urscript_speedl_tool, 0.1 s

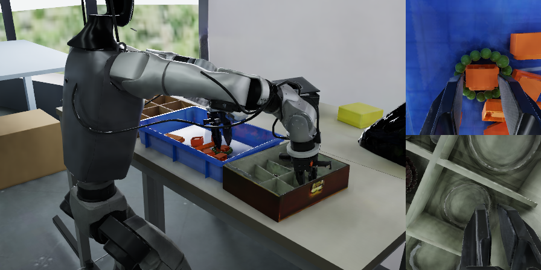R 232 429 758, 21 97 9, 91 -16 -39, 10. L 60 422 989, 14 98 -15, -72 0 -69, 31. Camera 454, 0 37 93, 100 0 0

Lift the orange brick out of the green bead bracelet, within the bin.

speedl(in_tool([0.000, 0.010, -0.040, -0.02, -0.01, 0.00]), a=5) # right
rq_move(226) # right
speedl(in_tool([-0.001, -0.002, -0.050, 0.00, 0.00, 0.00]), a=5) # left
rq_move(255) # left
